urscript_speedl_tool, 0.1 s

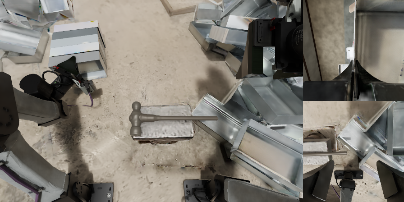R 262 257 202, 0 89 45, 100 0 0, 87. L -307 433 396, 43 -2 90, 0 100 2, 3. Camera 559, 2 90 44, 100 -2 0

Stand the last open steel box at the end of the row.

speedl(in_tool([0.000, 0.000, 0.000, 0.00, 0.00, 0.00]), a=5) # right
rq_move(0) # right
speedl(in_tool([-0.003, 0.000, -0.005, 0.00, 0.00, 0.00]), a=5) # left
rq_move(255) # left
